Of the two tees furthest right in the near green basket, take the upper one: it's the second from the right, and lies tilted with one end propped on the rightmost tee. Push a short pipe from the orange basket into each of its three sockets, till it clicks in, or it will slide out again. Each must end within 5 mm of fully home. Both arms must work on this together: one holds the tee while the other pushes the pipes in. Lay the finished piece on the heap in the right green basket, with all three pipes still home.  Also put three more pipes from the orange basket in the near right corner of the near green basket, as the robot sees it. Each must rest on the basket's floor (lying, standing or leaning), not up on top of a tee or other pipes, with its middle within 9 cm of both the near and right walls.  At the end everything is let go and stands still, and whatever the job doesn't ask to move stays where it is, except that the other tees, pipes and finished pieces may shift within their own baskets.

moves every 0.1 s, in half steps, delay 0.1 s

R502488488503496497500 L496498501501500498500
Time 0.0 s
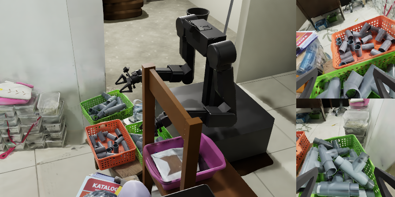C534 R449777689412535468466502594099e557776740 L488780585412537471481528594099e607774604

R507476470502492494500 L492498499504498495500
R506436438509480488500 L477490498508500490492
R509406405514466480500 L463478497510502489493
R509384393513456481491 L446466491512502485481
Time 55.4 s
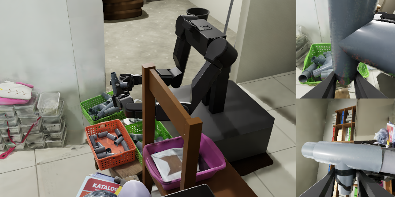C534 R458744644473463411505592460036e537775726 L453761645465533588591488540028e540745582

R499506497 L488450510506502513490
R499510497 L488456510507500511490
R499512497 L488458509505500510490
R501512498 L492462505505500510490
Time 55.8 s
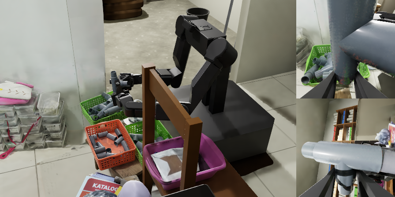C534 R458742644474462411504591460036e537775726 L453759644465532588591490540028e539745581

R501514498 L492462505505502510490
R501514498 L492462505503502510490
R501514498 L490464503504500508490
R501516498 L490466503504500508490
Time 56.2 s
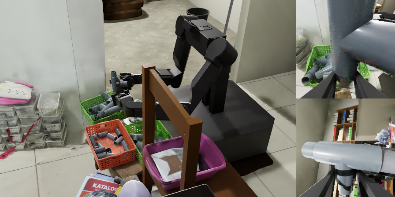C534 R458742644474462411503591460036e537775726 L452759645464532588591491540028e539745581

R499518497 L492468504504502508490
R499522497504498495490 L492474504502502505490
R501526498505498493490 L500500500500500500490
R501532498505498491490 L500500500
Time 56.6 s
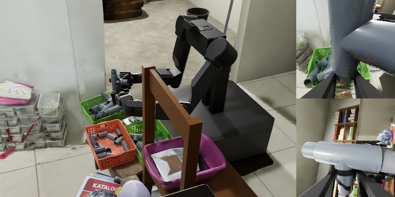C534 R458739644475460412501591459036e536775725 L452756644464531588591493540028e539744581

R503534499505498491490
R503534499505500491490
R503534499505500491490
R503534499505498493490 L506516502503502497490
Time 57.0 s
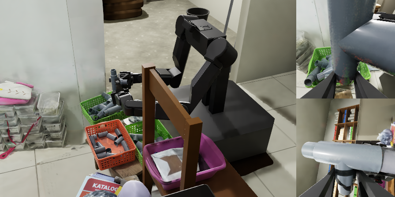C534 R458739644475461412502591459036e536775725 L452756644464531588592493540028e539744581

R503534499505498493490 L508534503505502493490
R501536498505500491490 L506536502503500491518
R499536497505500491490 L504534501499498491518
R501534498505500491490 L504530501498498493516
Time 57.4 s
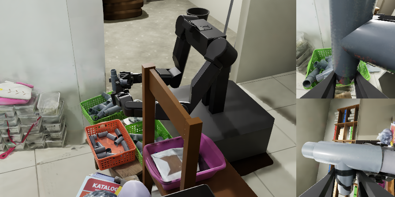C534 R457740644474461411503591459036e536775726 L452755644464527589592491539035e539744581

R507520498 L509542503495500492500
R507504498 L510546502495500490500
R507504498 L510546502495502490500
R505502498 L509542503495500492500
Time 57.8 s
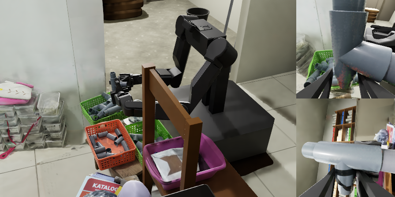C534 R457744644473464411505592461036e536775726 L452755644464527589592491539044e539744581

R503498499 L512534485495498492500
R501494498 L519528471492496493500
R501492498 L520536439478482485500
R499492497 L523542413465470479500
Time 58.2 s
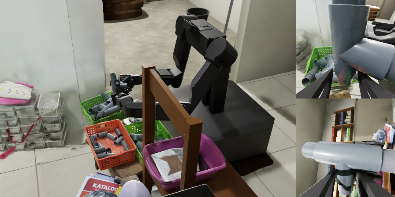C534 R457745644472465411507592462036e537775726 L452758643463532587590489542044e540745580

R500492500 L523540406457466478500
R498492499 L522530423457466478500
R498494499 L519522443456468480500
R501494498 L516522450456468480500
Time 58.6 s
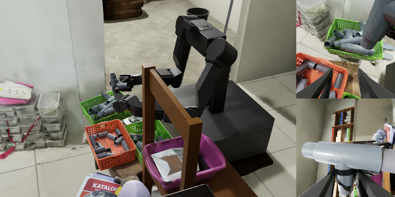C534 R457745644472465411507592462036e537775726 L453766624450562561572490569044e550746572

L515526448457466478500
L514528445455466477500
L514530445456468475500
L511528447458466476500
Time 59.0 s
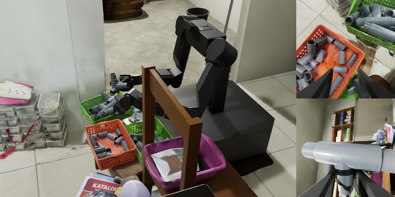C534 R457745644472465411506592462036e537775726 L455771612452584524550504587044e550746573

L505524446458466476500
L500518449457468478500
L497526433457466478500e454464503
L503544416457462472500e455460501
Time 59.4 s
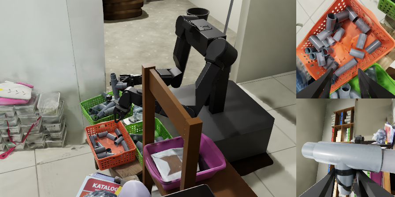C534 R457745644472465411506592462036e537775726 L456775601464592486528525593044e545744575

L503560386466474477500
L502572373482484485500
L508576377490488488500
L512572385493490491500
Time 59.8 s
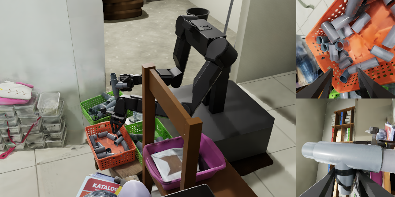C534 R458745644472465411506592462036e537775726 L454785585475591467519538591044e540739574

L509554416494492494500
L509540446495492492500
L507522470496496494500
L506508477497496497500
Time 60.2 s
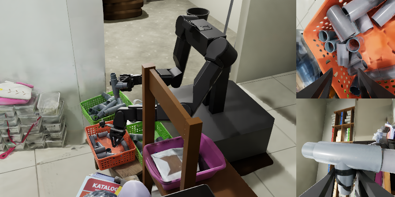C534 R458745644472465411506592462036e537775726 L454795573479591464516540590044e541738573

L505502487
L504502489
L504502489
L506502489
L506502489
L503502491e498490493
L502502494e496490494
L501500496
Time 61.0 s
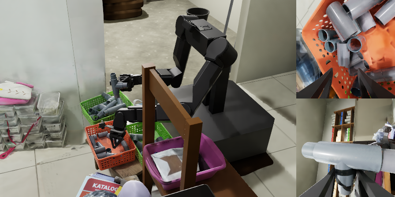C534 R458745644472465411506592462036e537775726 L454795573480591463517540590044e540738573

L503500492
L503500492
L504502495
hold
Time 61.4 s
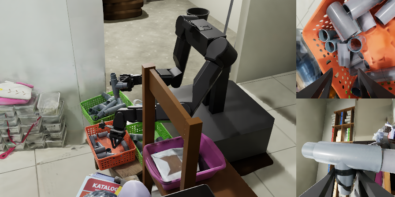C534 R458745644472465411506592462036e537775726 L454795572480591463517541590044e540737572

hold
hold
hold
hold
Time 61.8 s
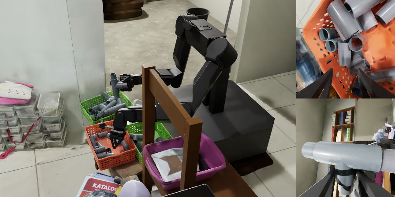C534 R458745644472465411506592462036e537775727 L455795572480591463517541590044e540737572

hold
R494508511506498500490 L491500495501500498496
R488516521513496500490 L485502488
R479526535535492504490 L481522476498496495492
R475532540553488507490 L481544476498494495494
R474526542562486510490 L488556487500496494500
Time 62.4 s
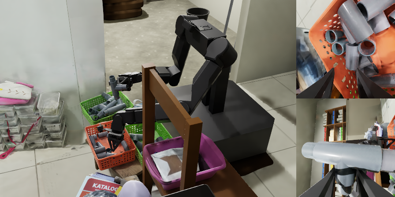C534 R455751649476481405510597478036e533773733 L452797567481590462515541590037e537735573

R482522532562482510490 L495552492500498494500
R486518527562482510490 L498534487
R483520528563482508490 L499520491
R486520527563482508490 L499512502
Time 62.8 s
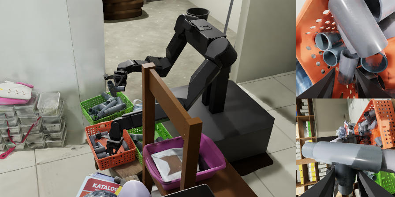C534 R452758656488524404507597524036e516763748 L451806564484591462514540591035e532734577

R482524525565482509490e410426525 L500510511
R484524526563482508490e412422513 L498506512
R482526525562484506490 L499506515
R479534535566484505490 L498506512
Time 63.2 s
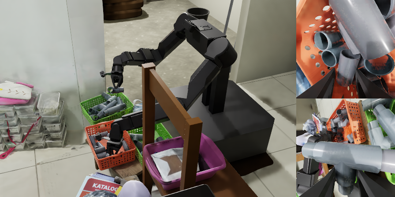C534 R450763661497564423498577564036e499748753 L451807563484591462514540591035e532734578

R475540540566484505490 L497506514
R472544541561488503490 L498504512
R472546543554490503490 L500506513
R473538539537496503490 L498504510
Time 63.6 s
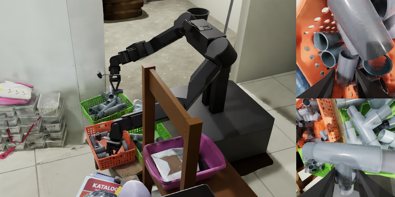C534 R447770667503591460484540590036e484732751 L451807564484591462514540590035e532734578

R474530535521500501490 L500502506
R483520528511502500490e489476507
R484510520506504500490e491476507
R489500513
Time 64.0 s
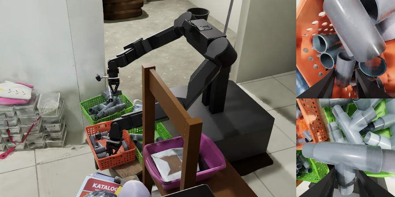C534 R446774670503595468483532593036e481727749 L450807565483591462515540590035e532734578

R490502509
R492502510
R490502509
R493502508
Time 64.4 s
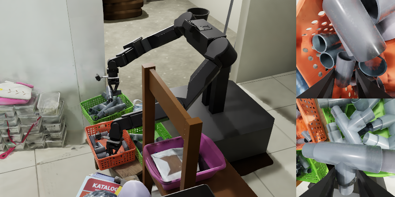C534 R445774670503595468483532593036e480725750 L451807565484591462515540590035e532734578

R494500506
hold
hold
hold
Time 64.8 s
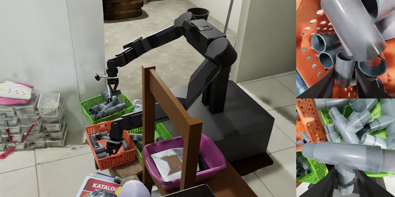C534 R444774671502595469484531594036e480725750 L451807565484591462515540590035e532734578

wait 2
L501500498500500500464
L501500498500500500464
L501500498500500500472
L499500497500500500472
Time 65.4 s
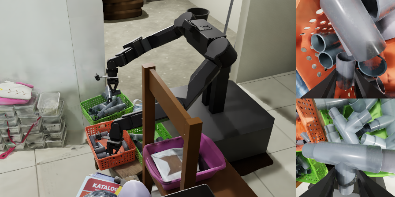C534 R444774671502595469484531594036e480725750 L451807565484591462515540590029e532734578

L498500499500500500472
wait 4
R504510495502504501490 L501480498
R508520490504508501490 L505464498502498501490
R507534488506518500490 L503418516515494505490
